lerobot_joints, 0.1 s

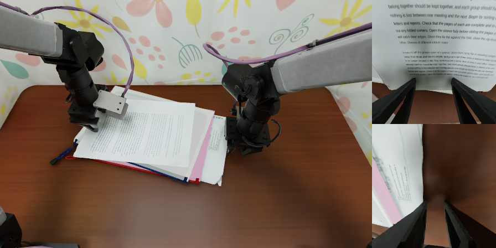R joints 32 113 65 -44 -8 36, 266 -118 15, -9 11 -99, -9 -99 -10, 30. L joints -8 115 71 -46 -1 86, 348 266 25, 0 1 -100, -100 6 0, 63. Camera -13 8 520, 58 2 -81, 3 -100 0
{"right_j1.pos": 31.6, "right_j2.pos": 112.7, "right_j3.pos": 65.2, "right_j4.pos": -43.6, "right_j5.pos": -8.2, "right_j6.pos": 36.4, "right_grip.pos": 34, "left_j1.pos": -7.6, "left_j2.pos": 114.7, "left_j3.pos": 71.1, "left_j4.pos": -46.2, "left_j5.pos": -0.6, "left_j6.pos": 86.1, "left_grip.pos": 71}

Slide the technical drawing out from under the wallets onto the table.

{"right_j1.pos": 33.7, "right_j2.pos": 111.4, "right_j3.pos": 67.0, "right_j4.pos": -41.2, "right_j5.pos": -8.3, "right_j6.pos": 38.9, "right_grip.pos": 35, "left_j1.pos": -7.5, "left_j2.pos": 115.7, "left_j3.pos": 69.9, "left_j4.pos": -44.8, "left_j5.pos": -0.5, "left_j6.pos": 86.3, "left_grip.pos": 70}
